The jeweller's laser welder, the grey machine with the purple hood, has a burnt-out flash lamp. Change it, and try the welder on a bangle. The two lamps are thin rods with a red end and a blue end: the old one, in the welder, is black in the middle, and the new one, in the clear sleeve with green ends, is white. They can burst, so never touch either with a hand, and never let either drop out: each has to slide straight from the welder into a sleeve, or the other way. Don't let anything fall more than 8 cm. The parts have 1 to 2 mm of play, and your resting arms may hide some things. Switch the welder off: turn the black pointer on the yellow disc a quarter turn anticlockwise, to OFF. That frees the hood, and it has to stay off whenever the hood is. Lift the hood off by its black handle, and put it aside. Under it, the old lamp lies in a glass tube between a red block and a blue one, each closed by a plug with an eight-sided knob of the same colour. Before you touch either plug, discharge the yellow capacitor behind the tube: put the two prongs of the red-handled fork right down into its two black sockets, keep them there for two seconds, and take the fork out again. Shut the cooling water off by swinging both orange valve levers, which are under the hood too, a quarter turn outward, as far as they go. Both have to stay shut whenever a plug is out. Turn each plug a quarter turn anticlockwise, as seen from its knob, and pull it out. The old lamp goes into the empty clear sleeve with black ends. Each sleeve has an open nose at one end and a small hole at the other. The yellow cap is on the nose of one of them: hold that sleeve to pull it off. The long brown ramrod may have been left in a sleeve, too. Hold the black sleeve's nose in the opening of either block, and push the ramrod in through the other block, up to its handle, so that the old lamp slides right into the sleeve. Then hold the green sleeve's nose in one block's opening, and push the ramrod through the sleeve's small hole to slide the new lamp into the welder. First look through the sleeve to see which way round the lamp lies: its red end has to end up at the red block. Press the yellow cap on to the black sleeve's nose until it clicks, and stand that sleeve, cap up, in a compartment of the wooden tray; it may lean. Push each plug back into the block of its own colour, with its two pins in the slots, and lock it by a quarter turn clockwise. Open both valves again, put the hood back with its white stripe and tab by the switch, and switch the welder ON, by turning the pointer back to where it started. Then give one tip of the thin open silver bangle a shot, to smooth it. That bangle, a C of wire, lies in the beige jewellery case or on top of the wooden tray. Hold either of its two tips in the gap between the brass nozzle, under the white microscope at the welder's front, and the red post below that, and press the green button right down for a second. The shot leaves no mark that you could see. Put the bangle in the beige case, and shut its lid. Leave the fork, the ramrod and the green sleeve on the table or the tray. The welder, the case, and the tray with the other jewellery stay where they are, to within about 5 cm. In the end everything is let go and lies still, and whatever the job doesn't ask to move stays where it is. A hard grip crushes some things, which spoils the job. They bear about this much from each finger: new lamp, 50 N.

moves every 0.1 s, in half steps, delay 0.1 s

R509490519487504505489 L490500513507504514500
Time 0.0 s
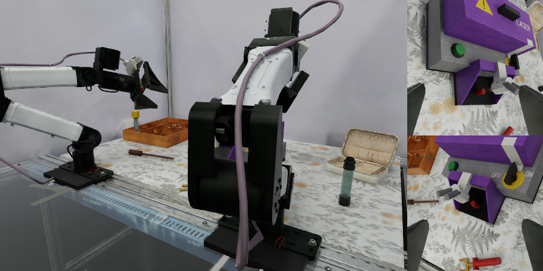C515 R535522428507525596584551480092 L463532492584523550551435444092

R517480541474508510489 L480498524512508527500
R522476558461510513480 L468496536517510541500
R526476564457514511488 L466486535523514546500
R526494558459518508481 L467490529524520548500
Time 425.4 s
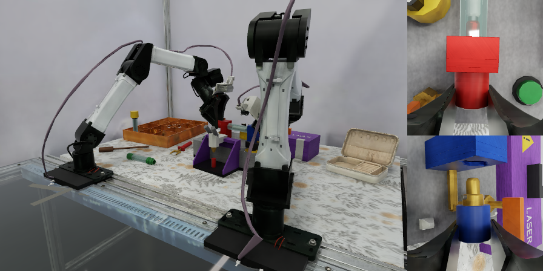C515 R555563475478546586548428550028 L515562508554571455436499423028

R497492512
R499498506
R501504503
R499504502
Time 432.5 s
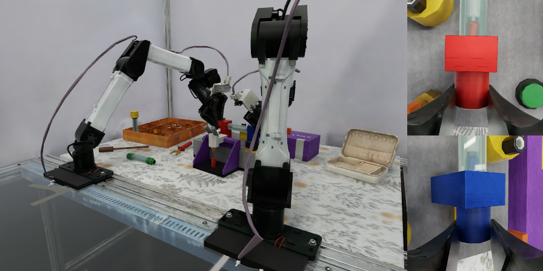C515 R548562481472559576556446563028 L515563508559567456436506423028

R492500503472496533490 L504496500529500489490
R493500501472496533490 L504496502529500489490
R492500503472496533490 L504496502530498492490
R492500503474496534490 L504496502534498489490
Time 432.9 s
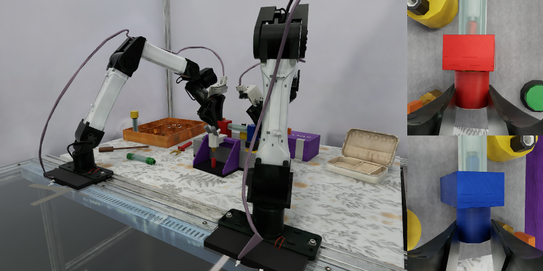C515 R548562481463566565563466570028 L515563508565565460437516424028

R492500503474496534490 L504494502536496488490
R492500503484496526490 L504494502539496487490
R492498503494496519490 L504494502540496485490
R493498506501496512490 L504496502540496485490
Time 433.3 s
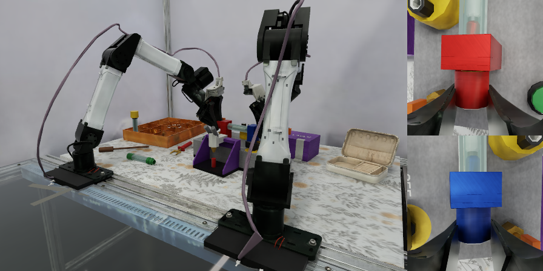C515 R548562480455570555566484573028 L516563508571562467439530426028

R495498506505496509490 L503496503540494485490
R493498506505496509490 L503496503540494485490
R493498506505496509490 L503496503540494485490
R493498506505496509490 L503496503541494483490
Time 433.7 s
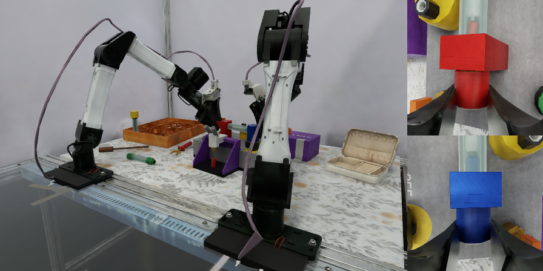C515 R548562480455570555566485573028 L516563509578558475444545431028

R493498506505496509490 L503496503541494483490
R493498506505496509490 L503496503541492483490
R495498506505496509490 L501496503541492483490
R493498506505496509490 L501496503541492483490
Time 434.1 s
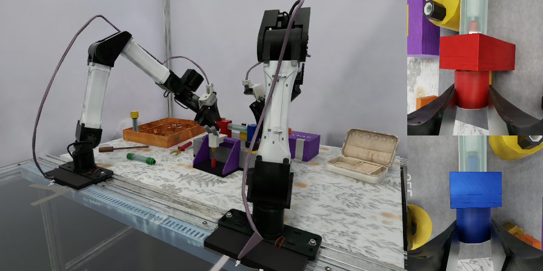C515 R548562480455570555566485573028 L516563509584551482450560437028

R493498506503496508490 L501496503541492483490
R493498506504498506490 L501496503538492484490
R493498506504498506490 L501496503536490483490
R496498505505498504490 L501498503529490489490
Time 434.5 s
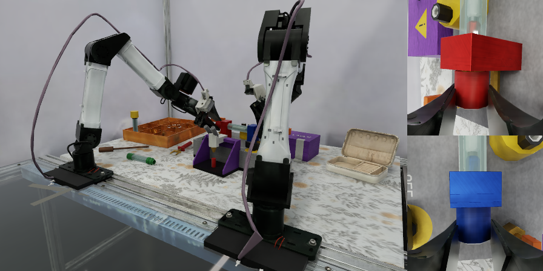C515 R548562480454569555566486573028 L516562509589544489458573447028

R496498505505498504490 L501498503522490495490
R496498505505498504490 L499498502517490501490
R496498505505498504490 L499498502514490504490
R496498505505498504490 L499498502514490504490
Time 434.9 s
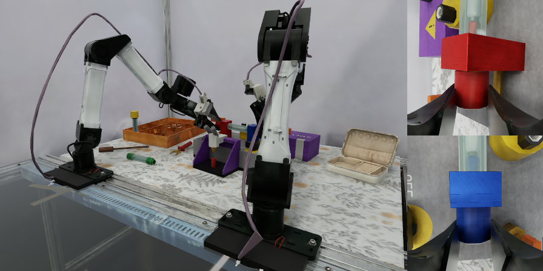C515 R548562480454569555566486573028 L516562509591540491461578451028

R493498506505496504490 L499498502514490504490
R493498506505496504490 L499498502514490504490
R493498506503496503490 L499498502512490503490
R496498505 L499498502512490503490
R498498505 L499498502512490503490
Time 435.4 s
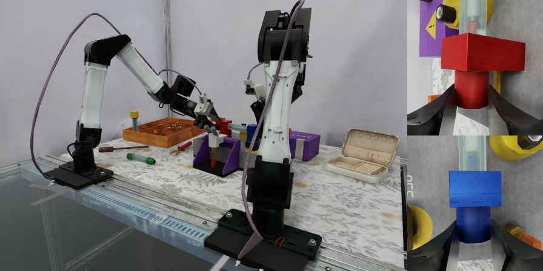C515 R548562480453569555567487573028 L516562509591540491461578451028

R498498505 L499500502512490503490
R496498505 L499498502512490503490
R498498505 L499498502512490503490
R498498505504498502523 L499498502512490503524
R498498505504498502523 L499500502512490503524
R498498505504498502522 L499498502512490503523
R498504490 L486510527509480509505
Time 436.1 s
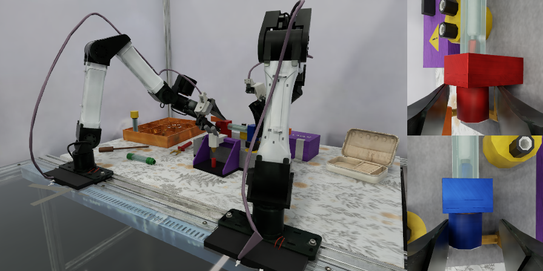C515 R548561483452565558566483573049 L518561506592538488461580454047

R496510480489500500500 L488514527508482510500
R496512479489502500500 L488514527507480510500
R498512479489502500500 L488514527507482510500
R509502467496500509500 L469508530506482511500
R518494455503498519500 L452502533505482513500
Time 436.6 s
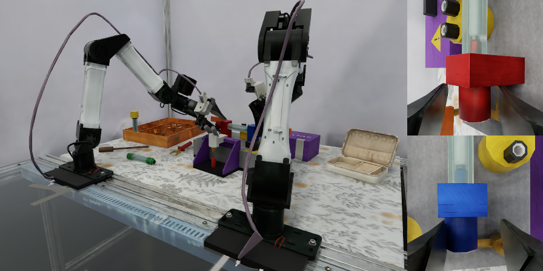C515 R548561484451564559566483573050 L518560506592538488461580454048

R514494454503496519500 L450502532503482512500
R519494447511496514500 L449506536502482516500
R512488449520494505500 L449522549500476520500
R508490453529496489500 L450542563497470527500
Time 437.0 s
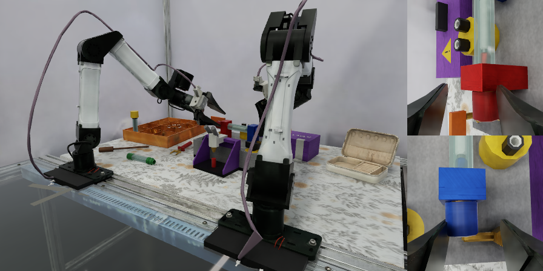C515 R550560481445556561566485573050 L517554501592534482462582457049

R503482464539496478500 L451550570495466531500
R499480478543496467500 L455548576497464531500
R499482487546498462500 L458540582497462531500
R503488493545498459500 L462532584499462530500
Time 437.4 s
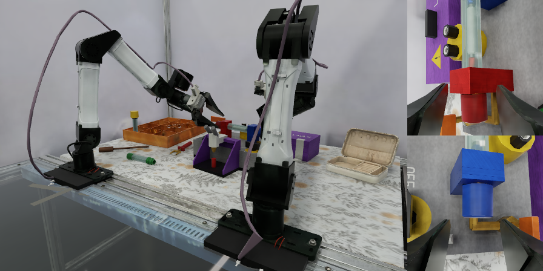C515 R550560476447549570564468570050 L515555499590536477457578455049

R505494494544500456500 L463534582499462530500
R508494497545504454500 L461540581499462532500
R508496497544506452500 L459544580499462532500
R512494499545508450500 L461542581498462534500
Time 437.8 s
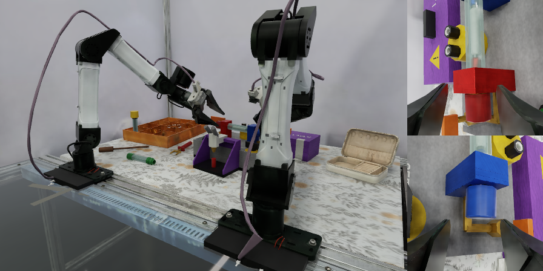C515 R549560475452540578556445562050 L515554499589538475454575453049

R517490501545510450500 L460544583498462534500
R522488501533512460500 L461548581498462534500
R522488501521512472500 L459552580495462535500
R522486501511512481500 L457558580494462537500
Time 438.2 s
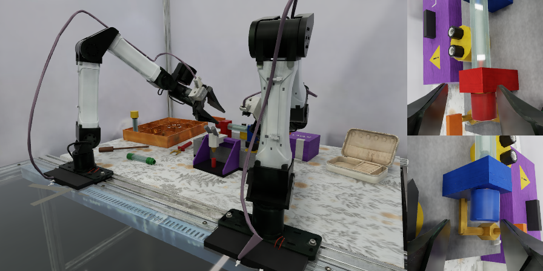C515 R548560475457531585545426550050 L516551500588540474452573451049

R519494497504512486500 L460560579494462537500
R517506492498512490500 L460562579493462539500
R516510490495512491500 L460568579493464539500
R514512489493512492500 L460570579493464541500
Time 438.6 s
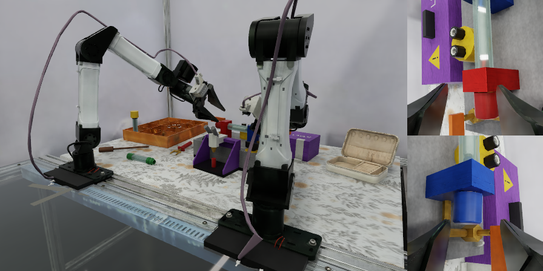C515 R549558476458527587542421545050 L516550500587541473450570449049

R514514489493512492500 L458570578493464541500
R514514489493512492500 L458570578488464545500
R512514488493512492500 L459568576484464550500
R512514488493512492500 L459568576475466559500
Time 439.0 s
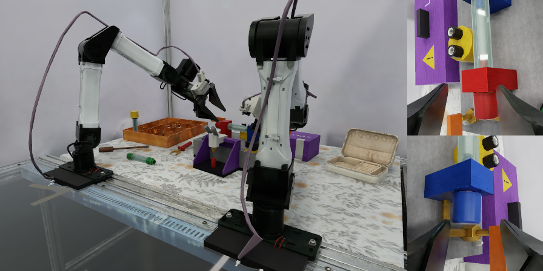C515 R549558476458527587541421545050 L517549501585544470447566446049

R512514488492512494500 L455570574468466567500
R513514486492512494500 L449576569462468575500
R513514486492512494500 L442582561459470580500
R513514486492512494500 L434586554456472583500
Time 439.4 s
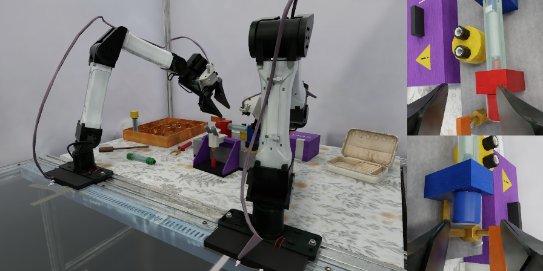C515 R549557476458527587541421545050 L520547504579549464440552439049

R513516486492512494500 L428586547454474587500
R513516486492512494500 L422586542465476577500
R512518488492510494500 L417584537479476565500
R509520489491510496500 L411582532488478556500
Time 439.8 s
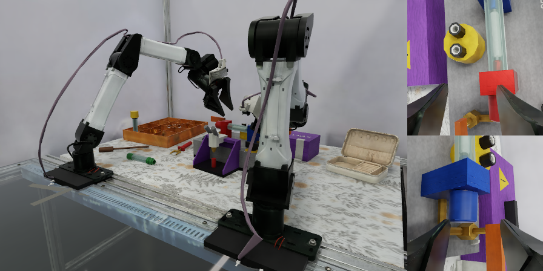C515 R549557476460527587540420544050 L522548506570556455433529432049

R509522489490510498500 L422570537496478547500
R508522488490510498500 L430566543501478542500
R508522488490508498500 L435564547503480541500
R508522488490508498500 L436564550504480539500
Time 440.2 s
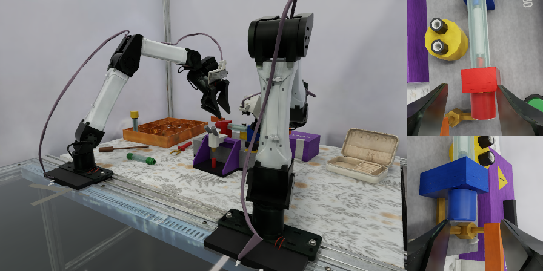C515 R550557476460527588540419543050 L520549504567557452431522431049

R508522488490508498500 L436564550504480539500
R508522488490508498500 L438562551507480538500
R508522488490508498500 L439562552507480538500
R508522488490508498500 L439562552507480538500
R508522488489508500500 L439562552507480538500
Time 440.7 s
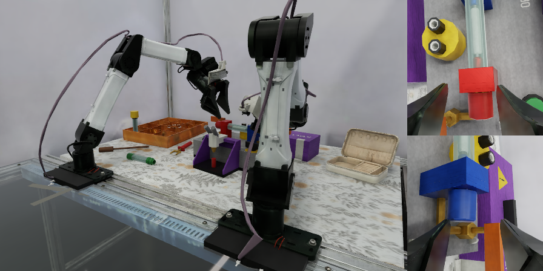C515 R550557476460527588540419543050 L519549504566557452431521430049

R506520487491508500500 L439562552507480538500
R504516491494506499500 L439562552507480538500
R503512493496504500500 L442560551508480536500
R502508495 L451556541509484535500
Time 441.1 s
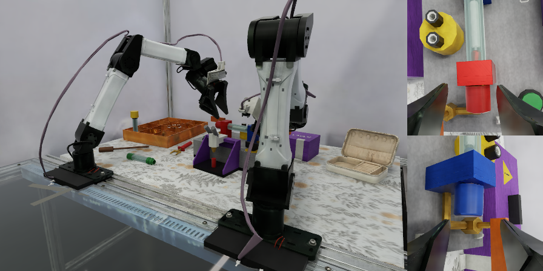C515 R550558475462530588541420544050 L517551506566558452433518428049

R502506496 L463546529511488529500
R502506496 L470538517511492525500
R502506496 L475532517512492523500
R502506496 L475532517512492523500
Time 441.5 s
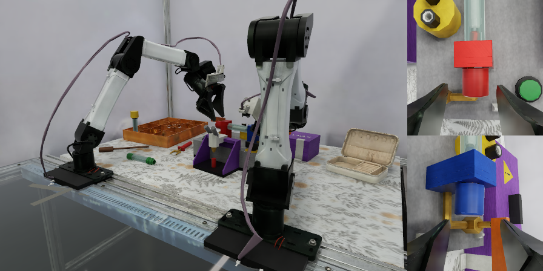C515 R550559475462530588541420544050 L515553508565561454434514426049

R502506496 L475532517512492523500
R502506496 L475532517512492521500
R502506496 L477532518512492521500
R499504497 L475532517512492521500
L475532517512492521500
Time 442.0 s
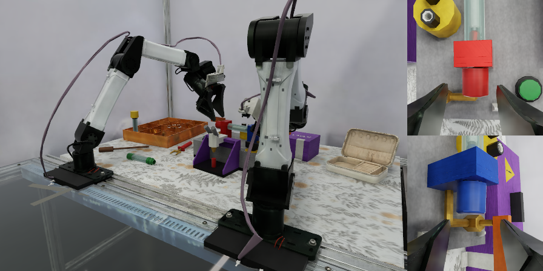C515 R551559475463531588541421545050 L515553508565561454434514426049

L477532518512492521500
L475532517512492521500
L475532517512492521500
R500500500 L500500500500500500500
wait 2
L495508506504498506500
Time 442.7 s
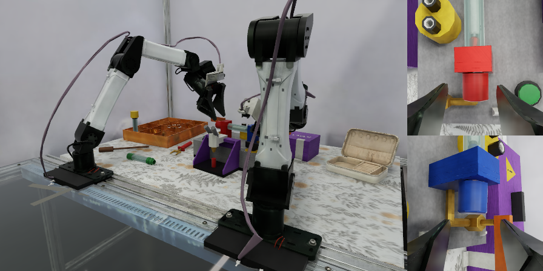C515 R551559475464531588541421545050 L516552507566558451433514427049

L491514511507496510500
L491514511507496510500
L491514511507496510500
L484524515510494516500
L472538523517490525500
L465546528519488531500
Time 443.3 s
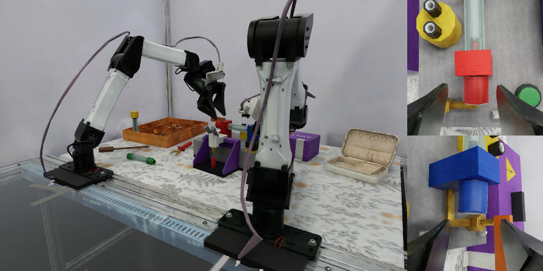C515 R551559475464531588541421545050 L516551507566557451433514427049

L466544526519488531500
L469538521514490526500
L473534516511492525500
L475530513510494522500
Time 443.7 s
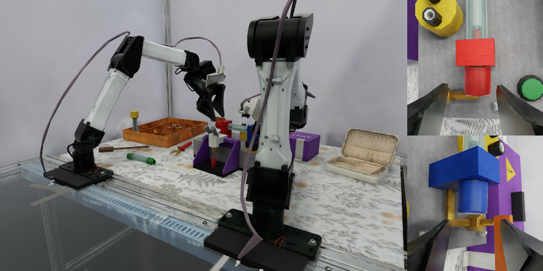C515 R551559475464531588541421545050 L515553509565561455434515426049

L475528513508494521500
L479528512509494519500
L481526513510494518500
L480526515510494518500
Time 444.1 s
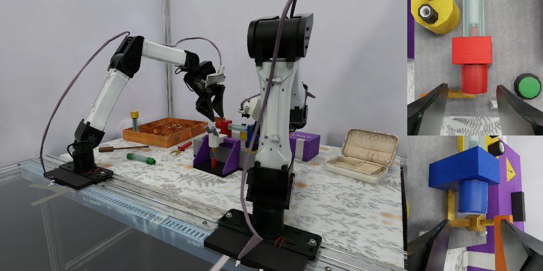C515 R551559475464531588541421545050 L514554508564562455434513426049

L480526515511494518500
L481526513510494518500
L481526513510494518500
L481526513510494518500
L481524513510494518500
L481526513510494518500
L481526513510494518500
L481524513510494518500
L481526513510494518500
L481526513510494518500
L481526513510494518500
L481524513510494518500
L481526513510494518500
L483524512510494516500
L483522512509496515500
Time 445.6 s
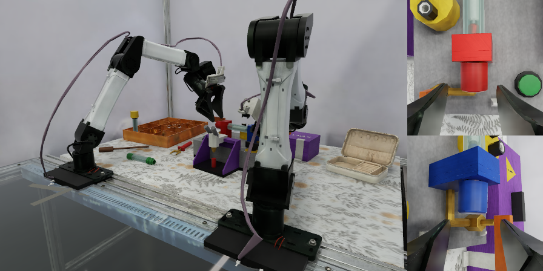C515 R551559475464531588541421545050 L514554509563564456434513426049

L484522510509496515500
L484520510507496514500
L484520510507496514500
L484520510508496512500
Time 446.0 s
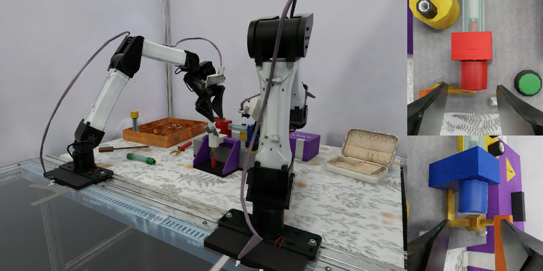C515 R551559475464531588541421545050 L513554509563564456434513426049

L487520509508496512500
L486520511508496512500
L486520511508496512500
L486518511508496512500
L486520511508496512500
L486520511508496512500
L486520511508496512500
L486520511508496512500
L486520511508496512500
L487518509508496512500
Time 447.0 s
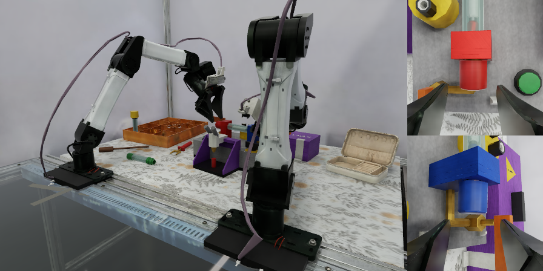C515 R551559475463531588541421545050 L513555509562565456435513425049

L489516506506498511500
L492512503503498508500
L496508500
L498504499
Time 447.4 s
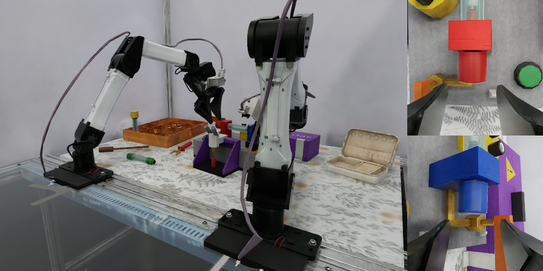C515 R551559475463531588541421545050 L512556510560568459435512425049

hold
hold
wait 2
R497502507 L504510495
R493506516 L510516493
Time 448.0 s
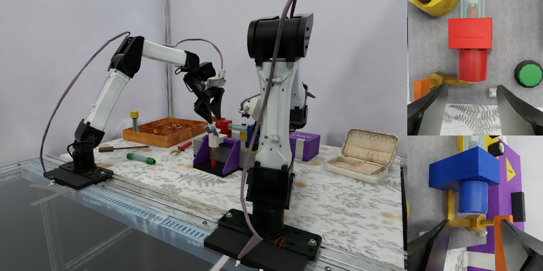C515 R551559475463531588541421545050 L512557511560569459435512425049

R492508523 L514520493
R492504527 L516524490
R500496529503504497500 L516528490
R504490530506506496500 L516528490
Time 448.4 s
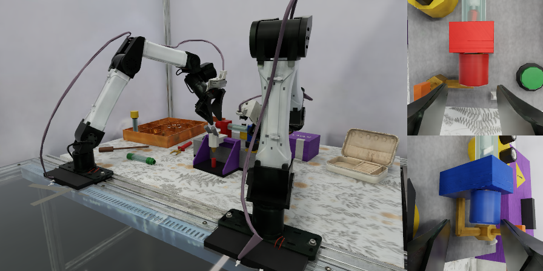C515 R548562476461533586541423548050 L513558510560569459435512425049

R507492529504508495500 L515526491501498503500
R507494529505508494500 L517524492
R511492525507508494500 L512520492
R512490521507508494500 L509516495
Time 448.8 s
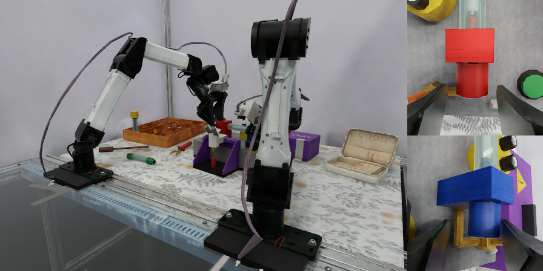C515 R546563479460533586541423549050 L514560509559570460435512425049

R515488516506508496500 L505514498
R514488513506508496500 L504512500
R512486512506508496500 L503510499
R512488512505508494500 L503510497
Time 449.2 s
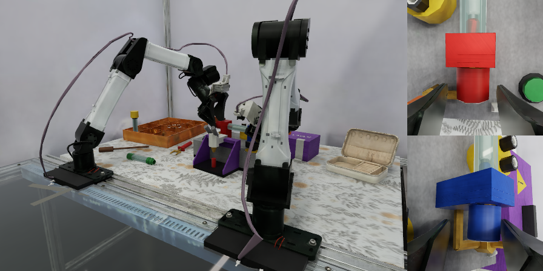C515 R547563479460532586542423548050 L515561509559570460435512425049

R512488512504506495500 L503510497
R512488512504506495500 L503510497
R512488512504506495500 L503510497
R511490509504506495500 L503510497
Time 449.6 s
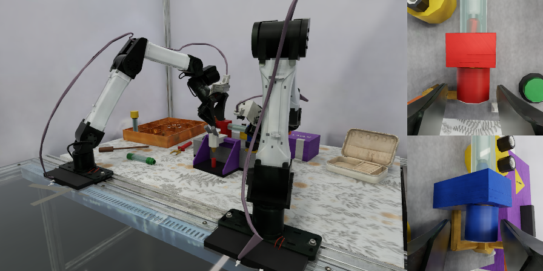C515 R547563480461532586541423548050 L515561509559570460435512425049

R511492509504506495500 L502508496
R511492509504506495500 L501506498
R511492509504506495500 L503504499
R511492509504506495500
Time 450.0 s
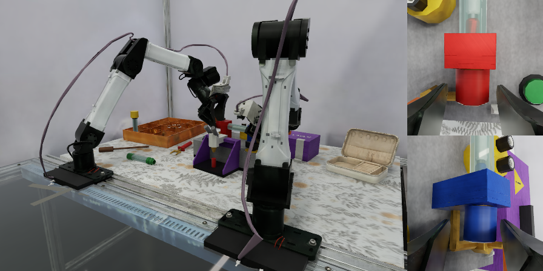C515 R547563480461532586541422548050 L515562508559570460436511424049

R511492509504506495500
R509494509504506495500
R507494508503504497500
R505494504
R503496503
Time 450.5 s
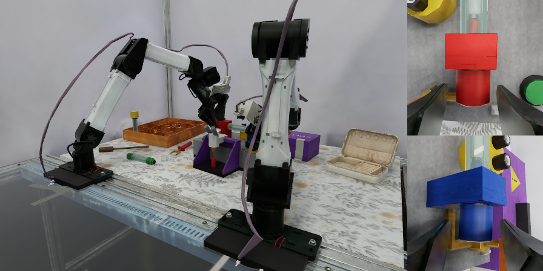C515 R548562481463532587541421546050 L515562509559570460436511424049

R503496503
R503496503
R504496502
R504496502
R502496501
R502496501
R502496501
R504496502
R504496502
R502496501500502500460 L498500499500500500460
R502496501500502500460 L498500499500500500460
R502496501500502500461 L500498500500500500460
